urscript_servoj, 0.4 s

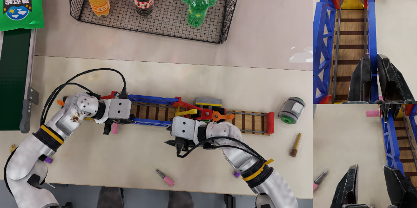R joints -39 -63 34 -17 39 32 55, 254 -59 91, 4 75 -66, 99 -9 -5, 30. L joints -62 53 -58 11 -35 17 -62, 301 46 69, -5 -72 -69, -100 6 1, 8. Camera 139 -29 850, 26 1 -97, 3 -100 0
servoj([-0.6891, -1.0917, 0.5985, -0.3009, 0.6816, 0.5638, 0.9557]) # right
rq_move(162) # right
servoj([-1.0823, 0.9210, -1.0070, 0.2001, -0.6172, 0.2993, -1.0902]) # left
rq_move(230) # left

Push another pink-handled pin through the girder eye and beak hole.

servoj([0.5198, -1.3053, 0.2049, -0.7290, 0.6450, -0.0377, 0.4340]) # right
servoj([-1.0797, 0.9225, -1.0108, 0.1957, -0.6167, 0.3072, -1.0862]) # left
rq_move(255) # left
